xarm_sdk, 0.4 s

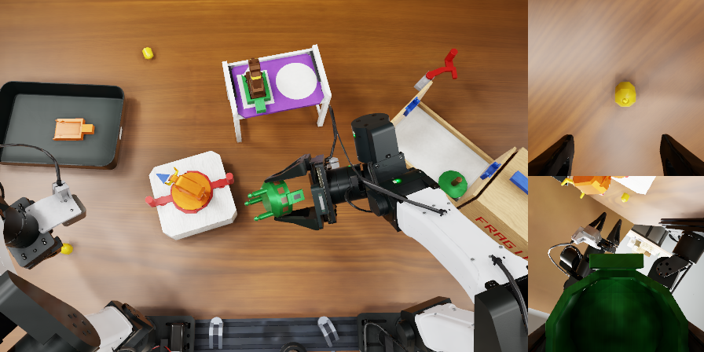R 219 -2 183, -12 96 -26, -84 -24 -48, 64. L 171 419 87, 2 1 -100, -79 -61 -2, 56. Camera 29 22 903, 30 0 -95, -1 -100 0
right.set_servo_cartesian([218.7, -1.6, 183.5, -118.5, 56.7, -17.0])
right.set_gripper_position(570)
left.set_servo_cartesian([171.3, 419.2, 87.5, -178.7, -0.2, -52.3])
left.set_gripper_position(494)

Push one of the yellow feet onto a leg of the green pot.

right.set_servo_cartesian([218.8, -1.5, 183.5, -118.5, 56.7, -17.0])
right.set_gripper_position(458)
left.set_servo_cartesian([162.4, 416.5, 80.0, -179.9, 0.7, -53.3])
left.set_gripper_position(499)
